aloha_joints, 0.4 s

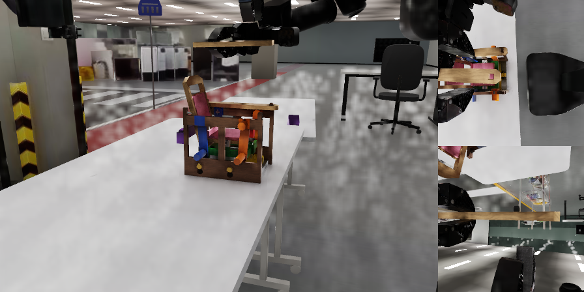R joints -46 -62 70 -105 36 -25 -12, 438 -29 322, 35 93 -10, 3 10 99, 11. L joints -98 30 -88 -109 7 -15 -87, 346 -15 380, -5 -11 -99, 8 99 -11, 52. Camera 174 842 318, 27 -92 -27, -96 -28 0
[-1.703, 0.518, -1.533, -1.908, 0.115, -0.263, -1.518, 0.54, -0.805, -1.076, 1.223, -1.839, 0.621, -0.428, -0.216, 0.11]

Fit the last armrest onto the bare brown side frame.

[-1.712, 0.518, -1.547, -1.907, 0.109, -0.274, -1.518, 0.54, -0.805, -1.076, 1.223, -1.839, 0.621, -0.428, -0.216, 0.00]
